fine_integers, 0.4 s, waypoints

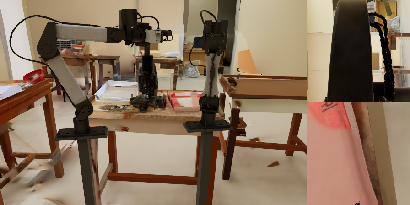R 257 -397 134, 24 -11 -96, -41 -91 0, 0. L 209 -43 400, 82 -58 1, 4 3 -100, 31. Camera -873 83 413, 94 -12 -31, -13 -99 0
25721,-39679,13400,29864,-6467,4088,0,20922,-4263,40025,-8024,16429,-16191,3108

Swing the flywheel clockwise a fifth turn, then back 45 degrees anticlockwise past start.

25722,-39691,13395,29852,-6461,4106,0,20708,-4043,40245,-8018,16540,-16236,1774
